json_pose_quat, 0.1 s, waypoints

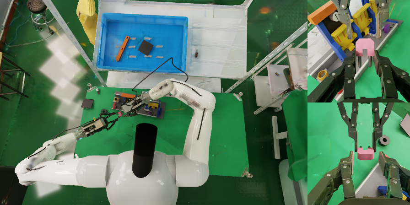R 339 156 178, -18 69 -71, 85 47 24, 42. L 328 188 152, 52 -76 -38, -85 -46 -25, 29. Camera 40 -42 1347, 30 -1 -95, -1 -100 1
{"right": {"position": [0.339, 0.156, 0.178], "rotation": [0.258, -0.430, -0.817, -0.284], "gripper": 0.042}, "left": {"position": [0.328, 0.188, 0.152], "rotation": [0.190, 0.676, -0.483, 0.524], "gripper": 0.029}}

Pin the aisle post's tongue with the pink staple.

{"right": {"position": [0.336, 0.164, 0.168], "rotation": [0.261, -0.433, -0.815, -0.283]}, "left": {"position": [0.328, 0.187, 0.152], "rotation": [0.190, 0.679, -0.483, 0.519], "gripper": 0.000}}
